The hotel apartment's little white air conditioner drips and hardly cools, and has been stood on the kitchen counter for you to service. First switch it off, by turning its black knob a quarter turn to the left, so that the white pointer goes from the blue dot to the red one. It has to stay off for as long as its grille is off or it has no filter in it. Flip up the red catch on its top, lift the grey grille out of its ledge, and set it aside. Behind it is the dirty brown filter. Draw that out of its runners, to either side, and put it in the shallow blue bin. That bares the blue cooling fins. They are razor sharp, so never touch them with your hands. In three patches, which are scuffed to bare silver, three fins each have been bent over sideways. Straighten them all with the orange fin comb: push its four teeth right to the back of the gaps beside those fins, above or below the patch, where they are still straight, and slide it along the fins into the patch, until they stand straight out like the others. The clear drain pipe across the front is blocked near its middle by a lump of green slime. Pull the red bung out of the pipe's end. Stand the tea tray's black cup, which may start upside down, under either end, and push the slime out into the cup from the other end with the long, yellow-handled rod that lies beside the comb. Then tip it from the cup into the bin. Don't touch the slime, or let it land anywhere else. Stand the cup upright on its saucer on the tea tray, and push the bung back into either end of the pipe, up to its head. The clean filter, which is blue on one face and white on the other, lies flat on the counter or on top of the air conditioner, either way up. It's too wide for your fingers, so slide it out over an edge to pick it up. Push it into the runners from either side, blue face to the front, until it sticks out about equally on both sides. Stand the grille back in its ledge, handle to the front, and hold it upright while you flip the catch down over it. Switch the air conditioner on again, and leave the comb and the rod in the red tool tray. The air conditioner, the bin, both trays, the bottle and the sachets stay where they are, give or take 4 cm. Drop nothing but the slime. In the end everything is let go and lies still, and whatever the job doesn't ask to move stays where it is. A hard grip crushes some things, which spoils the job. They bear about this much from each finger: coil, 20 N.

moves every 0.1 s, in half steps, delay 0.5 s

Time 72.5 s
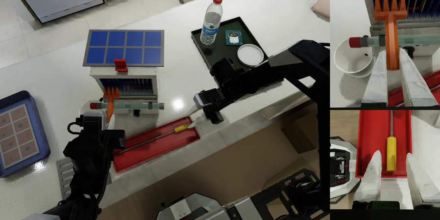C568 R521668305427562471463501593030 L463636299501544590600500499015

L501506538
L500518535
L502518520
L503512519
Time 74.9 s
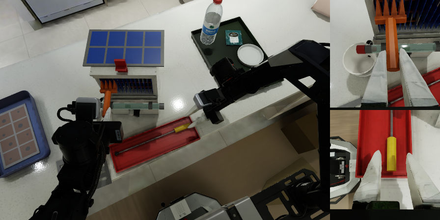C568 R521668305427562471463501593030 L464625299500548588600500500015

L521524502498500499490
L519524502498500499490
L516522503499500502490
L516524503
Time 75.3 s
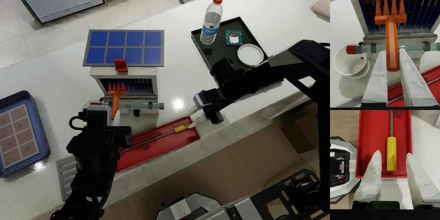C568 R521668305427562471463501593030 L469625297501543590600500499015

L513522501
L509518500
L504516500
L504516500
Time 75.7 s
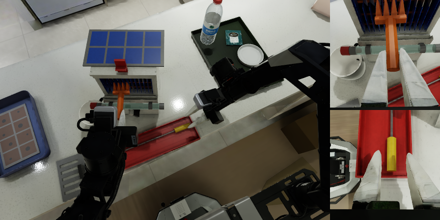C568 R521668305427562471463501593030 L472626298501541591600499500015

L502516501
L502516501
L503512499
L503506499
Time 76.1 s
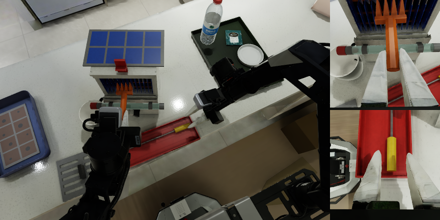C568 R521668305427562471463501593030 L474628298501541591600500499015

hold
hold
hold
hold
hold
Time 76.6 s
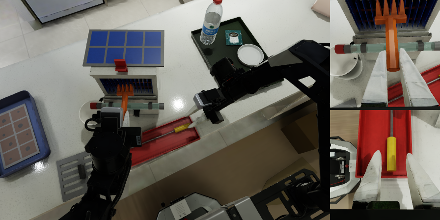C568 R521668305427562471463501593030 L474629298500542591600500499015

L498498510504500500490
L497496523506500501490
L497498527506502501490
L499498528506502501490
L499494528506500501490
L499494528505500502490
L500494520
L500494511
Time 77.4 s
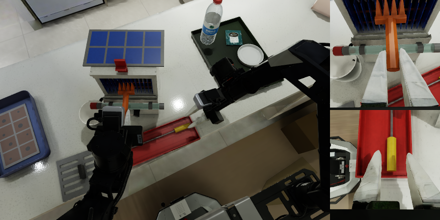C568 R521668305427562471463501593030 L475630300501541591600500499015

L501506503
L500518500
L500526500
L501532498
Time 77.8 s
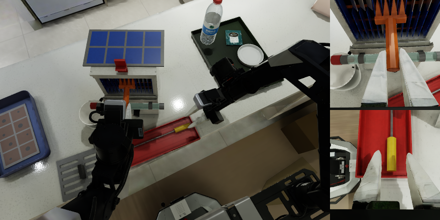C568 R521668305427562471463501593030 L475630304501538592600501499015

L499534497
L500534496
L501538494
L501540492
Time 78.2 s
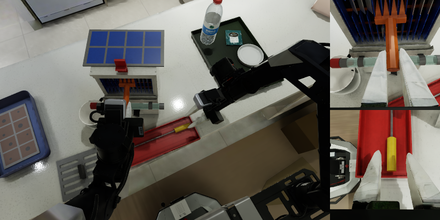C568 R521668305427562471463501593030 L475630305501536593600501499015

L500524496
L501508498
L501492478
L501484459
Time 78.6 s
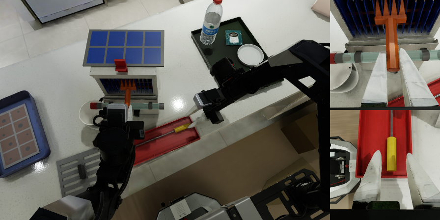C568 R521668305427562471463501593030 L475636305501536593600501499015

L481482459
L467480470504502500490
L462482481
L470484489
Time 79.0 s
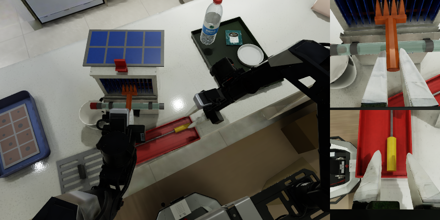C568 R521668305427562471463501593030 L475641304501538593600501499015

L477482497
L479480504
L475482507
L480482506
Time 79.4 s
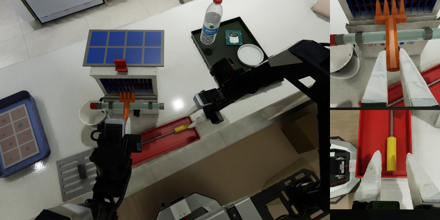C568 R521668305427562471463501593030 L472640298502538593600501497015

L482482505506500501490
L482480505506500501490
L482480507
L485484504
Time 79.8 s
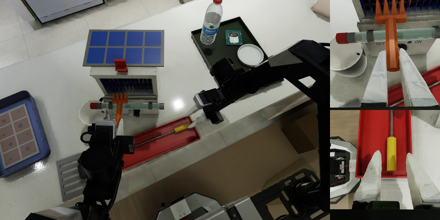C568 R521668305427562471463501593030 L468639297502538593600501498015

L492482503
L497482503
L497482503
L497482503
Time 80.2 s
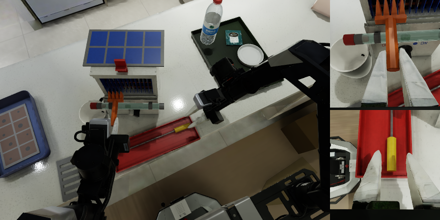C568 R521668305427562471463501593030 L465639298502537593600501498015

L497484501
L497486501
L499492502
hold
hold
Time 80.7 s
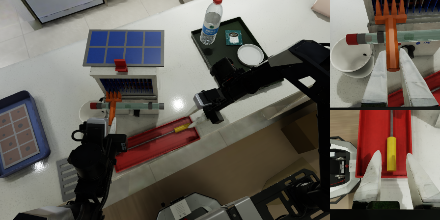C568 R521668305427562471463501593030 L463639298501538593600501498015

hold
hold
L500502511
L499504522
